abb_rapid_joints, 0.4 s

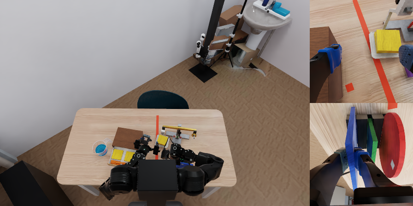R joints 42 45 -75 109 42 15 -83, 179 -121 122, -2 -18 -98, 98 -19 1, 8. L joints -4 -25 40 104 -22 23 27, 302 45 154, 79 -25 -56, -30 -95 1, 82. Camera -180 -2 1279, 57 1 -82, 1 -100 -1
T_ROB_R: MoveAbsJ [42.4,45.3,-75.3,109.2,42.3,14.9,-82.6], vmax, fine, tool0;
T_ROB_R: g_MoveTo 8.0;
T_ROB_L: MoveAbsJ [-4.4,-25.1,40.0,103.6,-22.1,23.3,26.9], vmax, fine, tool0;
T_ROB_L: g_MoveTo 82.2;

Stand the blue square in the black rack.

T_ROB_R: MoveAbsJ [42.2,44.8,-75.0,108.8,42.5,15.3,-83.0], vmax, fine, tool0;
T_ROB_R: g_MoveTo 24.5;
T_ROB_L: g_MoveTo 81.7;
